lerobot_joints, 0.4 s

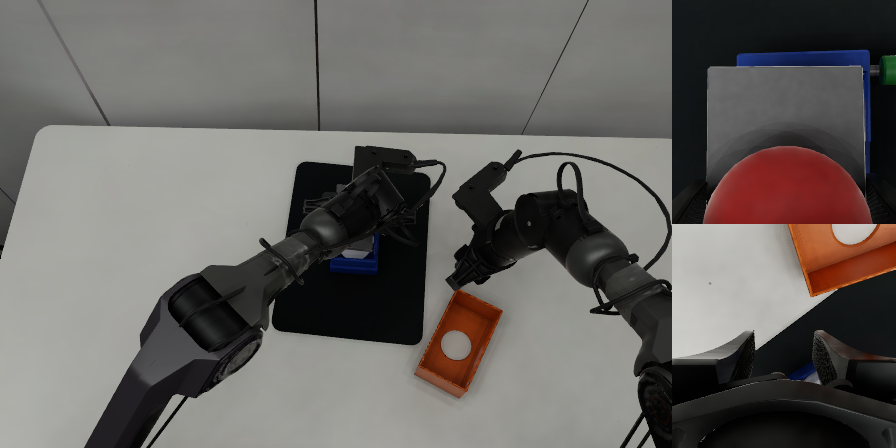R joints 15 100 -61 9 44 -31, 337 -186 125, 18 16 -97, -65 76 0, 45. L joints -45 139 -116 20 61 -48, 422 -13 84, 35 9 -93, -6 -99 -11, 62. Camera -11 13 952, 44 0 -90, 1 -100 0
{"right_j1.pos": 15.0, "right_j2.pos": 99.6, "right_j3.pos": -61.3, "right_j4.pos": 9.1, "right_j5.pos": 44.2, "right_j6.pos": -30.9, "right_grip.pos": 45, "left_j1.pos": -45.4, "left_j2.pos": 138.8, "left_j3.pos": -115.6, "left_j4.pos": 20.3, "left_j5.pos": 61.4, "left_j6.pos": -48.3, "left_grip.pos": 62}

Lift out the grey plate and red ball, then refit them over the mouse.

{"right_j1.pos": 7.2, "right_j2.pos": 92.3, "right_j3.pos": -52.0, "right_j4.pos": 16.4, "right_j5.pos": 46.7, "right_j6.pos": -61.6, "right_grip.pos": 44, "left_j1.pos": -45.6, "left_j2.pos": 139.9, "left_j3.pos": -114.6, "left_j4.pos": 20.1, "left_j5.pos": 59.9, "left_j6.pos": -48.6, "left_grip.pos": 47}
